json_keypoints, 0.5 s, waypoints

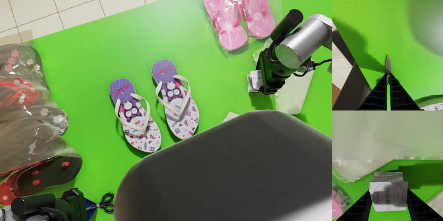R 282 -376 30, 0 0 -100, -94 34 0, 59. L 139 234 14, -5 -25 -97, 98 -18 0, 7. Camera 135 5 939, 19 -8 -98, -41 -91 0
{"right": {"points": [281.1, -375.8, 149.5, 318.6, -389.4, 29.7, 244.5, -362.7, 29.3]}, "left": {"points": [144.8, 263.9, 129.6, 152.6, 231.1, 13.6, 125.8, 235.9, 13.7]}}

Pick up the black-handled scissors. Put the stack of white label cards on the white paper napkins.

{"right": {"points": [279.3, -374.2, 165.4, 297.5, -380.8, 45.5, 262.1, -368.1, 45.3]}, "left": {"points": [143.7, 264.1, 158.5, 147.9, 231.9, 42.5, 128.2, 235.4, 42.5]}}
